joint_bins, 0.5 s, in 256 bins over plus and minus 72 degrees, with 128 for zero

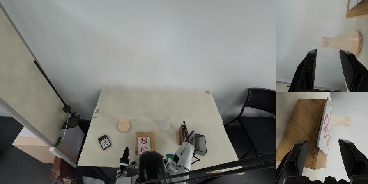R joints -95 -47 145 -51 24 54 -72, 214 -26 87, 64 72 -26, 18 19 97, 47. L joints 24 44 -30 -41 67 31 26, 235 136 118, 98 -18 10, 10 0 -99, 34. Camera -116 59 1077, 68 0 -73, -1 -100 -1

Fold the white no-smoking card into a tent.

154 128 118 152 104 124 121 0 100 162 137 165 116 77 169 254
